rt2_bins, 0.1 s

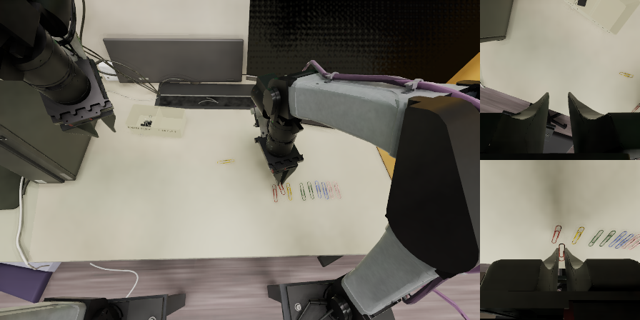R 271 -142 51, -5 -5 -100, 21 -98 4, 8. L 321 215 213, 36 15 -92, 38 -93 -1, 27. Camera 57 -5 544, 48 -8 -87, -7 -100 5

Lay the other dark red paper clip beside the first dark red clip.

0 129 128 123 129 128 123 246 128 128 128 128 128 128 178
